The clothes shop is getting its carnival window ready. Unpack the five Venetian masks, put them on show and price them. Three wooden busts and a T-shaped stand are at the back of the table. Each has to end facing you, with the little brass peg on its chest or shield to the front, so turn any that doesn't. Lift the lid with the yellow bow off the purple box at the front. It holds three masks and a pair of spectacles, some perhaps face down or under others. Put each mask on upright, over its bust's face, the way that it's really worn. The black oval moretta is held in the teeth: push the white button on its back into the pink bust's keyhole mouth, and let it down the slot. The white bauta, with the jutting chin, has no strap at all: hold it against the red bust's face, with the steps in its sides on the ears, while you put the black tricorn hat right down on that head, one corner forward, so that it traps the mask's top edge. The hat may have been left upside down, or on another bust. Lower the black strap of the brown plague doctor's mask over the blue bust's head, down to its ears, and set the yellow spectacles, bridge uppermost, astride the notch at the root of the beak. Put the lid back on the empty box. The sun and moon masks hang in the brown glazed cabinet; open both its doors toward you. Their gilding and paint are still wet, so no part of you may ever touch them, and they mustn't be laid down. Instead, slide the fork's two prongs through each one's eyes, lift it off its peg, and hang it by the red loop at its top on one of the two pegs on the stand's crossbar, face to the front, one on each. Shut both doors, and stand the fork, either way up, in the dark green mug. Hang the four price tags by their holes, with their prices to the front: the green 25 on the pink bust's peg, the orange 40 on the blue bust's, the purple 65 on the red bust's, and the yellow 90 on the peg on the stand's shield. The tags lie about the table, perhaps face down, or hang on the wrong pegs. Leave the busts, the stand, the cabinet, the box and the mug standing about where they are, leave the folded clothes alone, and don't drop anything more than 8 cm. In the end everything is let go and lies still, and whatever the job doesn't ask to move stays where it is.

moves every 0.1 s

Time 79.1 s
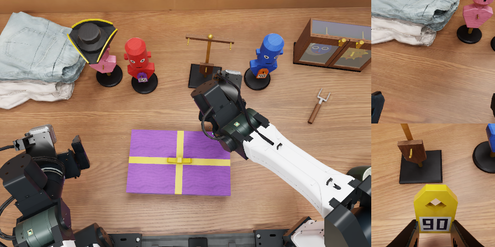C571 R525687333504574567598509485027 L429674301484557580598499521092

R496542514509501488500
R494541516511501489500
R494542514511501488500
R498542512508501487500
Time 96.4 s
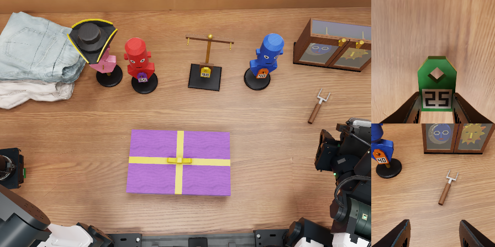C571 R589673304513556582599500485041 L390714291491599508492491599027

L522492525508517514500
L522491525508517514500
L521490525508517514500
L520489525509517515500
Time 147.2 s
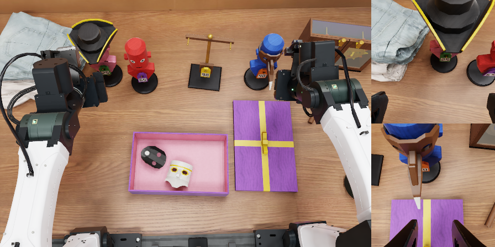C571 R567675336502583555600502494029 L442664338491569572599500512085

R525498464511502498500 L512475539
R525498464511502497500 L512477534501501500500
R524499465511501497500 L510480529500501500500
R522500465510501497500 L509482526
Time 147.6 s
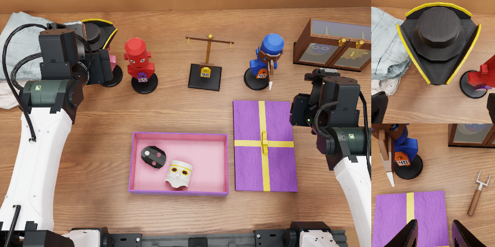C571 R575674325506575565599501489029 L445661347493570571599500510085

R522500465510500497500 L506484526
R519500468510499498500 L505487523501500499500
R515500473509498498500 L503489520
R509501479507497499500 L503490518
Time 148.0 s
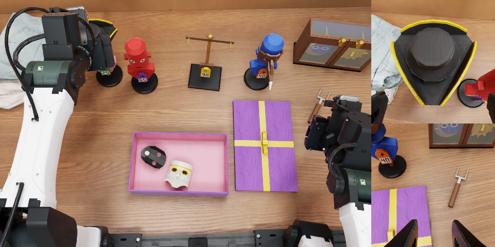C571 R584674312513565575598500483029 L446659355493571570600500510085

R506501483505496499500 L500492516
R504501487504496499500 L498494515
R502501489503496499500 L496495513501499500500
R500502491503496499500 L496494512
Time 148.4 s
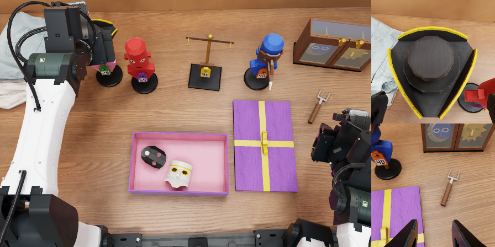C571 R588673307515560579598500481029 L446660358493572569599500510085

R500502493502496500500 L496493511
R500503494501496500500 L495493510
R500501494501496500500 L494494510
R500502493502496500500 L494494511502499499500
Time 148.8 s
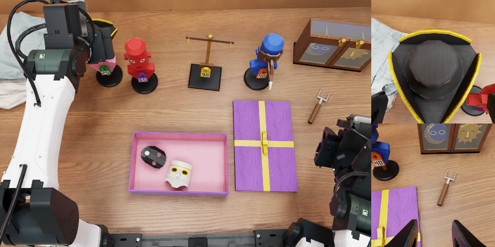C571 R589673305516557581598500481029 L445660360492572569599500511085

R499502494501496500500 L495493510
R496503497500496500500 L497492509
R495502499499495500500 L498491507
R495503499499496500500 L499491506
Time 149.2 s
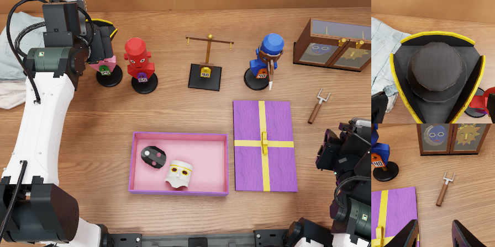C571 R590673304515556582598501481029 L444661361492572569599500512085

R496503500498496500500 L499491506
R496503500498497500500 L499491506
R497503500 L499493505
R498502500 L499496503
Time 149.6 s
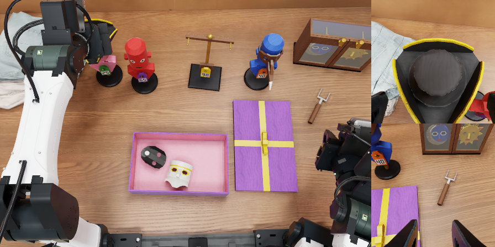C571 R589673304514556582599500483029 L444659362492571570599500512085

L500498502
hold
hold
hold
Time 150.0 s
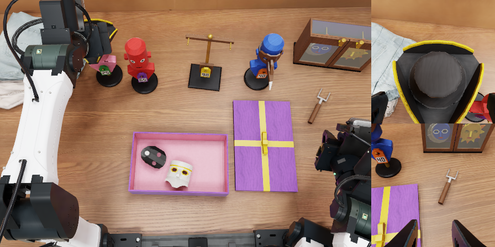C571 R589674304513557581599500484029 L444659362492571570599499512085

hold
hold
L500504504
L499508508
L499511511499501500500
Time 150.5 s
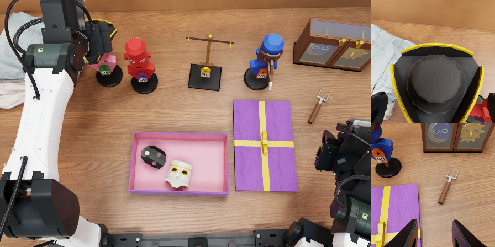C571 R589674304513557581599500484029 L444660364492571570599499512085

L499512511
L499507508
L499505507
L499504507
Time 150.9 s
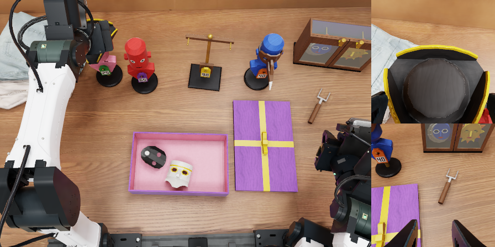C571 R589674304513557581599500484029 L443663367493571570599499512085

L499505507
L500505504
L500505504
L499504505500502500500
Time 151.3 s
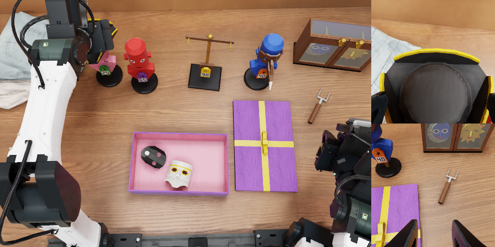C571 R589674304513557581599500484029 L443665369493571570599498511085

L499505507
L499506506
L500504504
L501501502
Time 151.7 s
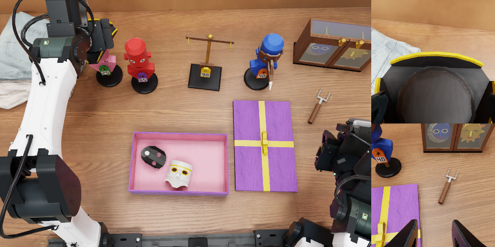C571 R589674304513557581599500484029 L443666371494571570599497511085

hold
hold
hold
L500501500499501502460
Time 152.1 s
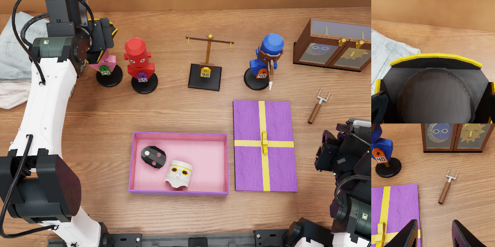C571 R589674304513557581599500484029 L443666371494571570599498511075

L500501500500501502460
L500501500500501501460
L500501499499500501460
L500501499499500500460
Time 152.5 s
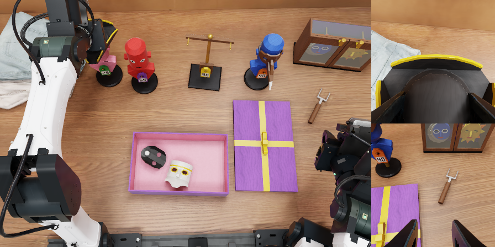C571 R589674304513557581599500484029 L443666371494571570600498510052

L500501499500500500460
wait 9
L500502499
hold
L500501498
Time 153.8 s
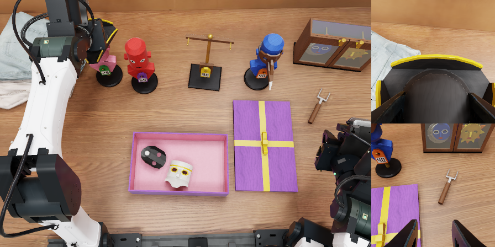C571 R589674304513557581599500484029 L443666371494571570600498510052

L500501498
L500501498
L500501498
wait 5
R485502497497500501514 L499497498498499501490
R471505493493501502514 L499494498
R472503493494503502507 L498491499
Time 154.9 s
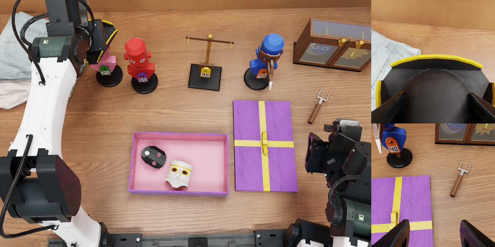C571 R581676302507563578600501490043 L443666371494572570600499510052

R477500492494507501500 L499488501
R476502491493510502500 L499486502
R472503491492510502500 L499483503
R484503495494512502500 L499484505
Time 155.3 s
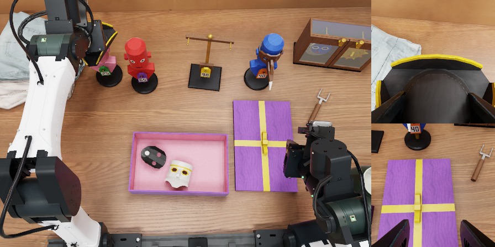C571 R568677299505572570600501492043 L443665369494574567600499510052

R484502496495513502500 L499480507
R478502494494512502500 L499476508503499501490
R469504493493510503500 L499474509503499501490
R479502496497511503500 L498479510504499501490
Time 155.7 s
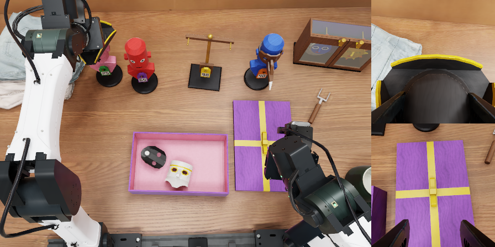C571 R558679296507579560599500489043 L443661368494574567600499510052

R478501496497511504500 L497475507505499501490
R473502494495510503500 L497471501505499501490
R464503493493508504500 L497463498507499501490
R474504495495508504500 L497464499507499501490
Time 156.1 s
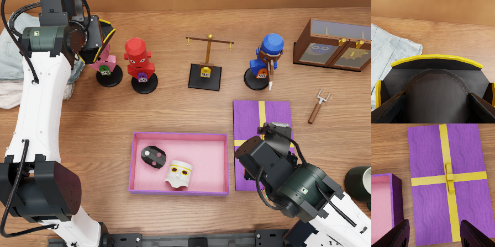C571 R547681294509585552599499485043 L443660367494575566600499510052

R473503494495508504500 L496467493508499502490
R468503492494507504500 L495470488509499502490
R460506491491505504500 L493476483508498502490
R470506492493505505500 L493481487506498501490
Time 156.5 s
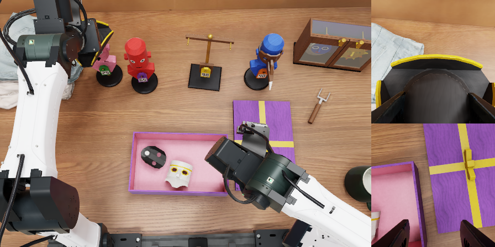C571 R536682292509589545598500481043 L443656363494573568599499510052

R470506490492505505500 L492487482506498501490
R466506488491504504500 L492489475507498501490
R459508487489504504500 L492489467507498501490
R469508488491503503500 L494483477508499501490
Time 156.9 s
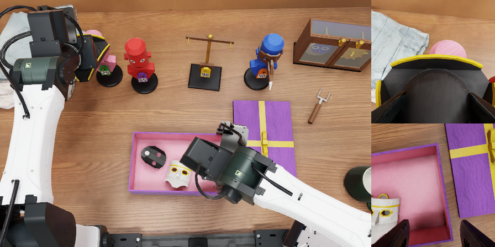C571 R525684290507593536598501479043 L440658353492572569599499512052

R469507488490504504500 L493485477508499501490
R466506486489503504500 L492491475507499501490
R459508485488503504500 L491496468506498501490
R470508486490502502500 L494491478507499501490
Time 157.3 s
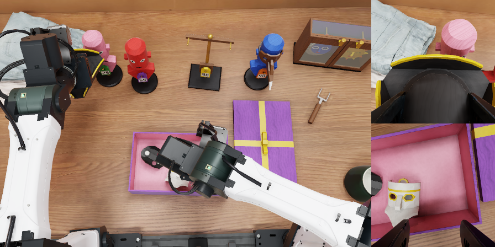C571 R513685287504596526597502477043 L438660343490570571599500514052

R470509486490502502500 L496490482507500501490
R467508486489503502500 L496492483506500501490
R463509486489502503500 L495495481505500501490
R470517490490503502500 L494495476506500501490
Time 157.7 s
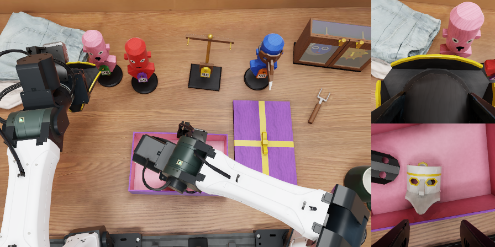C571 R502687285502599517597502475043 L436661335489568572599500515052

R478523493491503501500 L494496471507499501490
R486521496493503501500 L496495477507500501490
R491523499496502501500 L496496477507500501490
R495524503498502501500 L494500474506500501490
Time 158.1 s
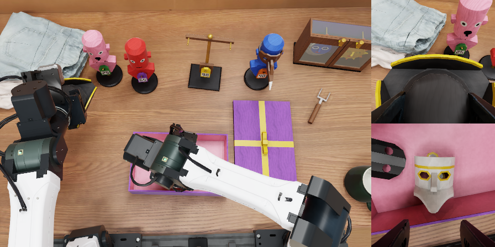C571 R496693284501599511596502474043 L434664324487565575598500517052

R500531505498502499500 L494504467506500501490
R507529500497502497500 L496497480506501501490
R511522498497502496500 L497499481506501501490
R509514497498501497500 L497503479505501500490
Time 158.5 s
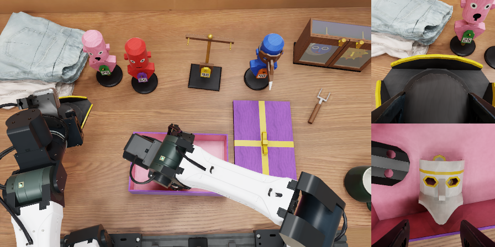C571 R495697286500599511596503473043 L432667316485563576598500519052

R507511497498501497500 L496506475505501500490
R508511497498501497500 L498502480505501501490
R508511497498501497500 L500503485504502501490
R507510497498501498500 L501503489503503500490
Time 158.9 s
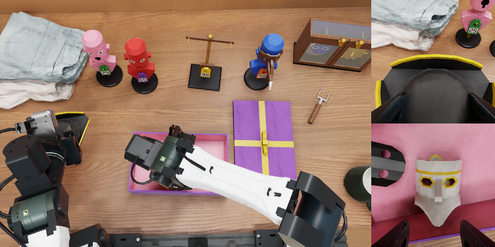C571 R496699285501599510596501473043 L429672306483560578598500521052

R504506499 L500501491503502500490
R502503499 L501499494503502500490
L501498495503502500490
L501498496502502500490
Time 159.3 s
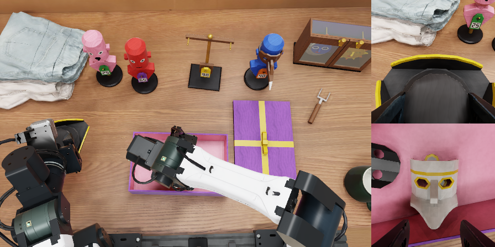C571 R497700285502600509596501472043 L429674303483559579598500521052

L501498496502502501490
L501497497502502501490
L500497497502502500490
L500495499503502500490
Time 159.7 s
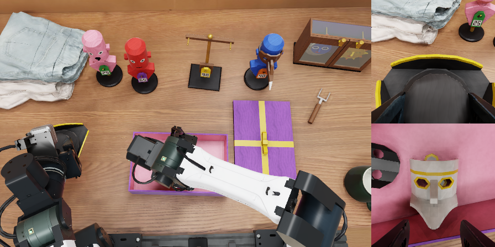C571 R497700285502600509596501472043 L428675300482558579598500522052

L502494502502502500490
L503493503502502500490
L502492503
L501492503
L501492503
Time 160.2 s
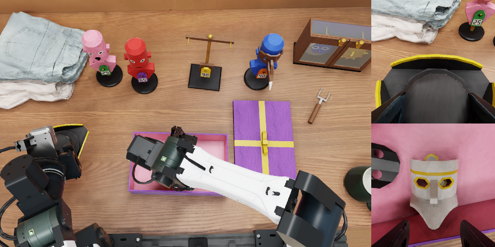C571 R497700285502600509596501472043 L428675300483558579598500521052

L501492503
L501492503
L500492503
L499492502
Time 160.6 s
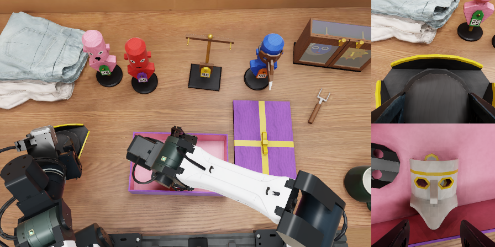C571 R497700285502600509596501472043 L429675300484558580598499521052

L499493502
L499493502
L500495501
L500497501
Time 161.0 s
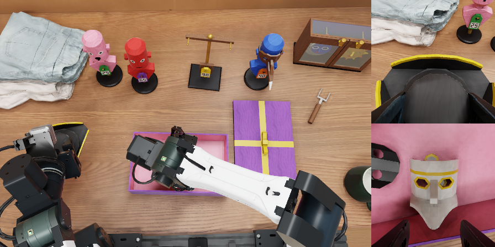C571 R497700285502600509596501472043 L429674301484557580598499520052

hold
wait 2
R500505502
R501511503
R502516504
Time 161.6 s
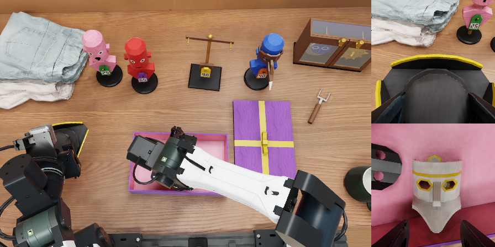C571 R497702285501600510596502472043 L429674301484557581598500520052

R503518504
R503512502
R503511502
R501510503500499499500
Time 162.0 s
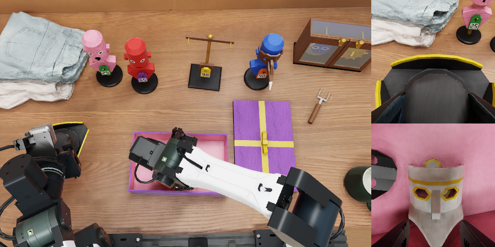C571 R497706286501600510596502471043 L429674301484557581598500520052

R502511503
R503508502
R502507502
R502508503
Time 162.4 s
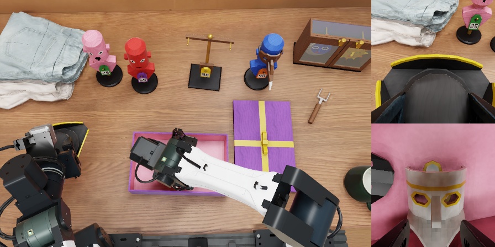C571 R497709286501600510595502470043 L429674301484557581598500520052

R502510503
R503510502
R502507502
R502504502
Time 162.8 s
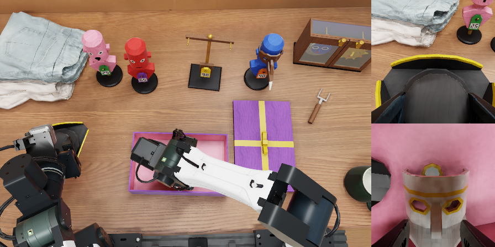C571 R497711287502600509595501470043 L429674301483557580598500520052

R502502502
R502501502
R501501501
hold
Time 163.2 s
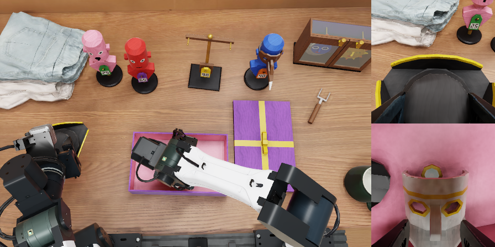C571 R498711287502600509596501471043 L429674301483557581598500520052

hold
R501500501501500499460
R500500501501500499460
R500500501501500500481
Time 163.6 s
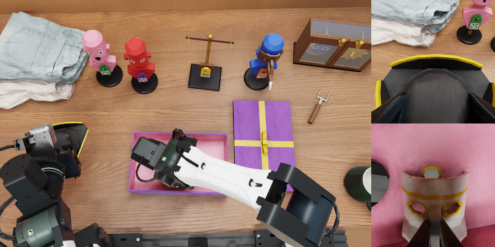C571 R498712287502600509596500472008 L429674301483557581598500520052

R500500501501500500492
R501500501501500499492
R500500501501500500492
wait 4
R497487503502500501492
R493475504502500503492
R492464504502500503492
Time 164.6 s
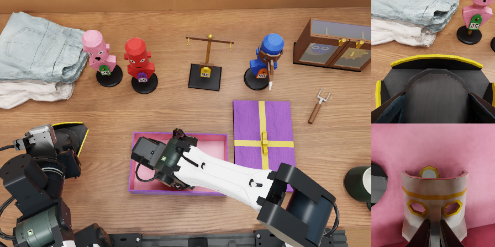C571 R498710287504599509596499472009 L429674301483557581598500520052

R490455505503500505492
R490447504503500506492
R492441503503500506492
R488442503505499507492
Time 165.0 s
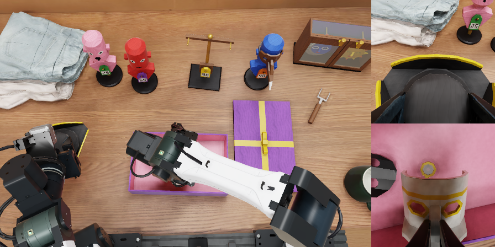C571 R498699287505599509596498472009 L429674301483557581598500520052

R486447502507497507492
R487462509511497505492
R487474515515497503492
R488482522520497501492
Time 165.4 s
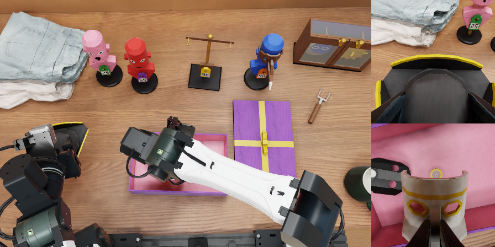C571 R496692290504598519596501473009 L429674301483557581598500520052

R487484528523497500492
R487484530526496499492
R488486529526496497492
R490488528526495496492
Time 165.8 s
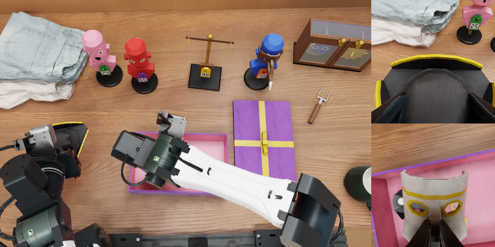C571 R491689300501590543597509478009 L429674301483557581598500520052

R492491527526496494492
R494491527526496493492
R494491526526496493492
R495490526526496493492
